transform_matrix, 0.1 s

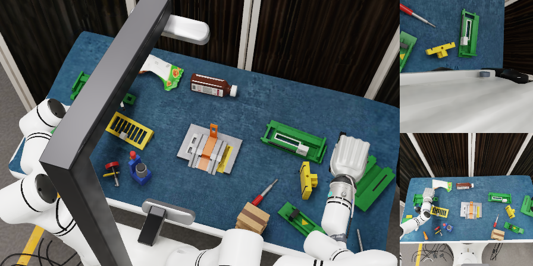R 425 -387 282, 45 30 -84, 88 0 47, 38, tips -14 74 141, -26 128 140, -27 81 80, -45 84 77, -63 89 72. L 571 313 47, 0 0 -100, 100 -2 0, 56, tips 12 65 143, 25 137 142, 30 85 81, 49 88 78, 67 93 74. Camera -295 -242 1502, 47 16 -87, 31 -95 0
right matrix: -0.141 0.880 0.454 0.425 0.955 0.000 0.296 -0.387 0.260 0.475 -0.841 0.282; gripper: 0.038; thumb: -0.014 0.074 0.141; index: -0.026 0.128 0.140; middle: -0.027 0.081 0.080; ring: -0.045 0.084 0.077; little: -0.063 0.089 0.072
left matrix: 0.015 1.000 0.000 0.571 1.000 -0.015 -0.001 0.313 -0.001 0.000 -1.000 0.047; gripper: 0.056; thumb: 0.012 0.065 0.143; index: 0.025 0.137 0.142; middle: 0.030 0.085 0.081; ring: 0.049 0.088 0.078; little: 0.067 0.093 0.074

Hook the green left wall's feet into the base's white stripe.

right matrix: -0.140 0.881 0.452 0.425 0.955 0.000 0.295 -0.387 0.260 0.473 -0.842 0.282; gripper: 0.046; thumb: -0.014 0.074 0.140
left matrix: 0.018 1.000 -0.005 0.569 1.000 -0.018 0.002 0.313 0.002 -0.005 -1.000 0.031; gripper: 0.054; index: 0.025 0.138 0.142
